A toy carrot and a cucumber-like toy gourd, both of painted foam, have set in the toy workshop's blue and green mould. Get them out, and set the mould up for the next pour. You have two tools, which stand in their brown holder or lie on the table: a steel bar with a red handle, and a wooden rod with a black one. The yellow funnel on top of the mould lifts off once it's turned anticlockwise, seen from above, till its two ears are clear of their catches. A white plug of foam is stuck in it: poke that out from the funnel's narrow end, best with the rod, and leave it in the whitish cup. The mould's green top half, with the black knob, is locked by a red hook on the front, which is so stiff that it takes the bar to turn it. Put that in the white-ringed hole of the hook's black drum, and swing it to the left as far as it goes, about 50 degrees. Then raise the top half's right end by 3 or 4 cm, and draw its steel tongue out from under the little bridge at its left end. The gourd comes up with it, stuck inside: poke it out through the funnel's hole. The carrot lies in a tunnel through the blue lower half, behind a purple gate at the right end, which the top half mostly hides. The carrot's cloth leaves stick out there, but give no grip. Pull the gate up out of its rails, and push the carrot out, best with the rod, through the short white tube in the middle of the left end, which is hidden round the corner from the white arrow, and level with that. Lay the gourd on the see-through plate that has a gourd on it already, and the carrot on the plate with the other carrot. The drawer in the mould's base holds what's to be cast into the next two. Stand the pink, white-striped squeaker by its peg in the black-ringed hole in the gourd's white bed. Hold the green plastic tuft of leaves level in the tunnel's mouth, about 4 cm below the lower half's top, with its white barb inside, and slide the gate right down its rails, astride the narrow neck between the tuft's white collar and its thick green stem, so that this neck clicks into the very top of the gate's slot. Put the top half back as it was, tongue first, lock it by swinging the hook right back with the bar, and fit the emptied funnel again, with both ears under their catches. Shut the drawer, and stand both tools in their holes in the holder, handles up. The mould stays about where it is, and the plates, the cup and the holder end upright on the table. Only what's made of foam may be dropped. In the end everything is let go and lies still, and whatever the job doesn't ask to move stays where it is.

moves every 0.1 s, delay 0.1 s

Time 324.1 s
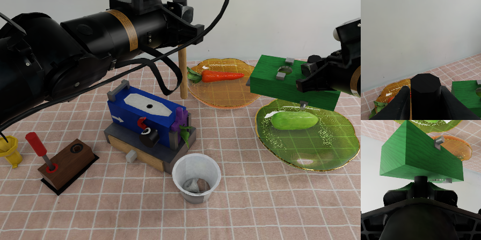C545 R566579361486542590405521476024 L502544350553520582585495447020

R518514488499499505490 L535497497503509495490
R518516486498498507490 L539497496503509495490
R520519483498498508490 L546498495504511494490
R513515487498498506490 L535498495503508495490
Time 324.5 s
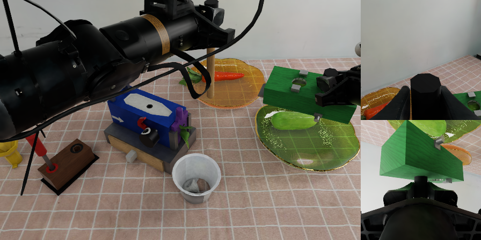C545 R573584357484543589405518474024 L514545350561516578579494439020

R511517487497498508490 L534498494503508495490
R512520485496497511490 L538498493504509494490
R514525481495496513490 L545498492504511493490
R509521485496497511490 L534498493503508495490
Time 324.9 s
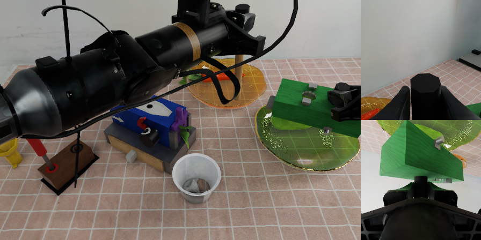C545 R578589352478544587405512470024 L526547349568512572573493432020

R504520491496498509490 L533498494502508495490
R501519495497500508490 L537497494503508496490
R501520496497500507490 L544497494503510495490
R501517497498501506490 L534498494502508496490
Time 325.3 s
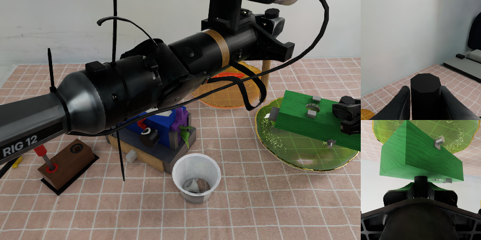C545 R580594348472545585406505467024 L538549349574508567567491426020

R501515499499501505490 L533498497502507496490
R501514500500502505490 L536498501502507496490
R501514500500502505490 L541498502502507496490
R501512500499502505490 L532498499501506497490
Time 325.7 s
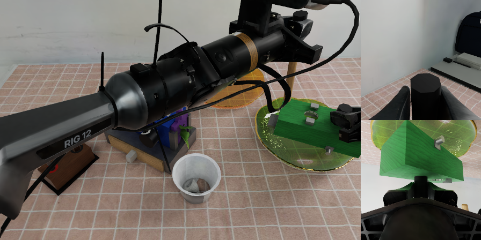C545 R580598347471546584406504466024 L549550351579505562562490422020

R501508501499502505490 L527502499501504498490
R500505501499502505490 L522503500501503498490
R500504501500502505490 L520505501
R500503501500502505490 L517506501
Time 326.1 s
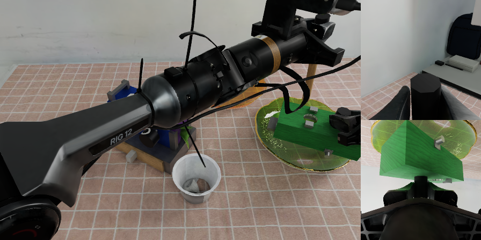C545 R581600347471546584406504466024 L558552352581503558558491419020

R500503501500502505490 L513503500
R500504500499502505490 L508502499
R500504500499502505490 L505503498
R500504500499502505490 L503504497
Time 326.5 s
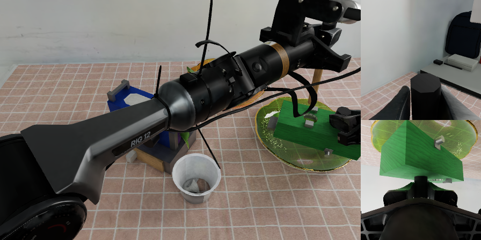C545 R581600348471546584406504466024 L562555353581503558558491419020

R500504500499502505490 L503504496
R500504500499502505490 L504505495
R500503500499502504490 L505506495
R499502500500502504490 L504504495
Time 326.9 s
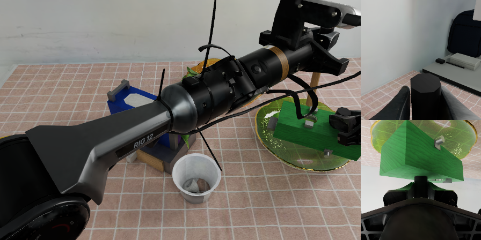C545 R581600348471546584406503466024 L562557354581503559559491420020

R499502500500502504490 L503501495
R499502500500502504490 L503499495
R499502500500501503490 L503498494
R499502500500501503490 L503497494
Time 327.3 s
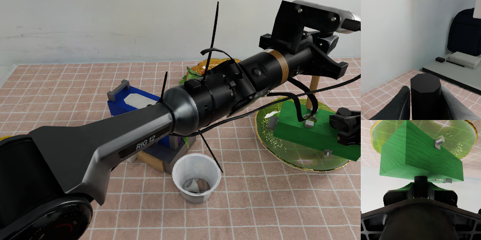C545 R581600348472546584406502467024 L562559354581504559559491420020

R499502500500501503490 L503497494
R499502500499501503490 L503498494
R499502500499501503490 L502498495
R499502500500501503490 L502498495
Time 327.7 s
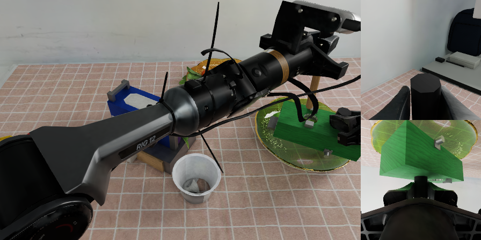C545 R581600348472546584406502467024 L562559354581504559559491420020

R499502500500501503490 L502498495
R499502500500501503490 L502498495
R498502500499501503490 L502498495
R498502500499501503490 L502497495
R499502500500501503490 L502498495
R499502500500501503490 L502498495
R498502500 L502497495
R498502500499501503490 L502498495
R499502500499501503490 L502498495
R499502500499501503490 L502498495
R498502500500500503490 L502498495
R498502500 L502497495
R498502500 L502497495
R499502500499501503490 L502497495
R499502500499501503490 L502497495
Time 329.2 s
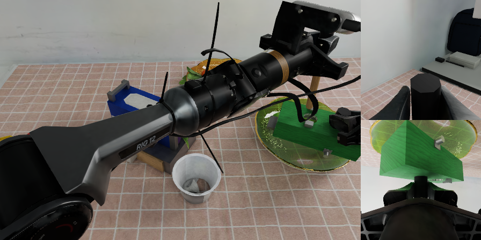C545 R581600348471545584406502467024 L562559354581504559559491419020

L502498495
R500502500 L502498495
R500502500 L501497496
R500502500 L501497498
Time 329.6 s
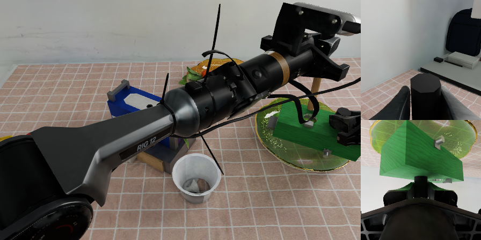C545 R581600348471545584406502467024 L563559353581504558558491419020

L500496498
L500496498
L500496498
L500496498
L500496498
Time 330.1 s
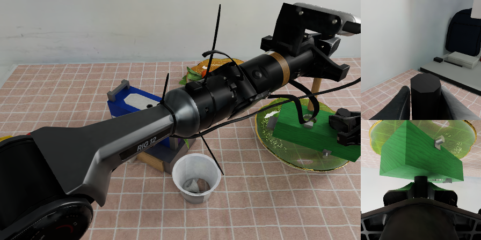C545 R581601348471546584406501467024 L563559353581504558558491419020

L500496498
L500496498
L500497498
L500497498
L500497498
L500497498
L500497498
L500497499
L500497499
L500497499
L500497499
L500497499
L500497499
L500497499
L500497499
L499497499
L499497499
L500504500
L501510501
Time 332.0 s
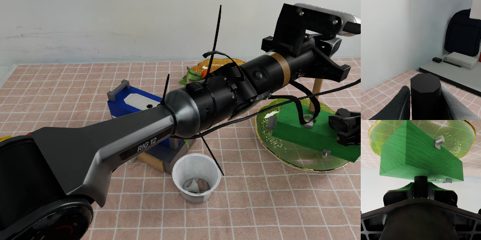C545 R581601347471545584405500468024 L563559353582503558558490419020

L502515501
L503520502
L503518502
L503518502
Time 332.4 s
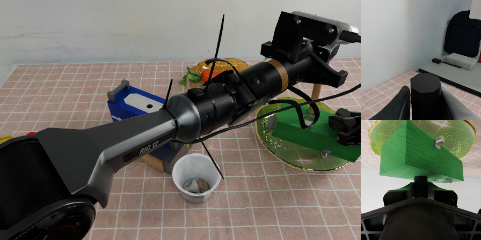C545 R581601347471545584405500468024 L563562353582502557557490419020

L503517501
L503516501
L502513501
L502512501
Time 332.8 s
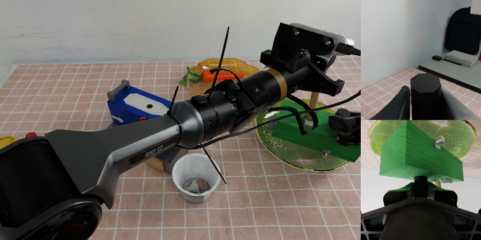C545 R581601347471545584405500468024 L564566353582502557557490419020

L502512501
L503513501
L503514501
L503513500
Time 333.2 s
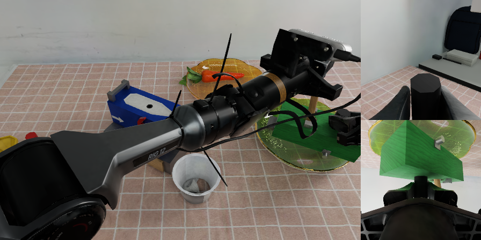C545 R581601347471545584405500468024 L564568353582502557557490419020

L502510500
L501507501
L501506501
L501506501
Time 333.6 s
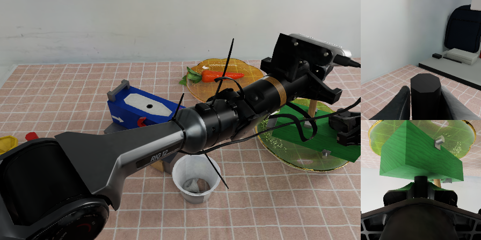C545 R581601347471545584405500468024 L565570353582502557557490419020

L501506501
L501506501
L501506501
L500506501
L500504501
L500503500
L500503500
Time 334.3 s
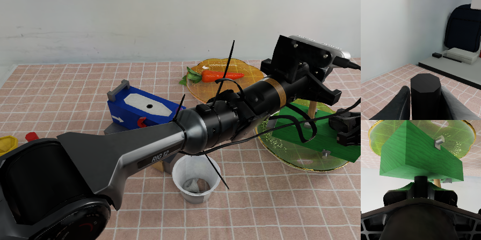C545 R581601347471545584405500468024 L565571353582502557557490419020

L500503501
L500503500
L500503500
L500502500
L500502500
L500502500
L500502500
L500503500
L501507500
L502512501
L502515501
L502516501
L502517500
